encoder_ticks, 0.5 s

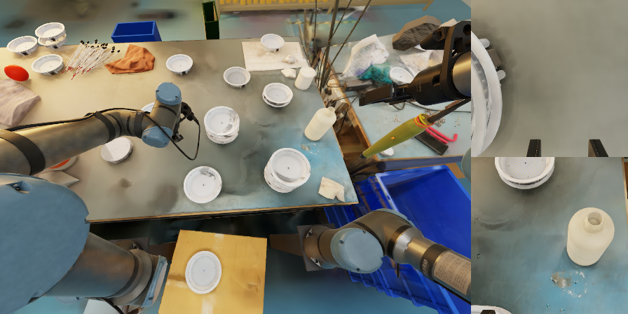R joints -72 -53 -112 -77 84 15, 372 -436 426, 48 3 -87, 3 -100 -2, 87. L joints -101 -105 -115 -46 107 37, 504 233 84, 11 25 -96, -73 -64 -25, 35. Camera 67 -12 766, 42 -7 -91, -7 -100 4
1230,1443,771,1168,3005,2218,87,904,849,736,1519,3268,2473,35

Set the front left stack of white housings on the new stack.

1230,1443,771,1168,3005,2218,87,1009,899,686,1275,2945,2593,35
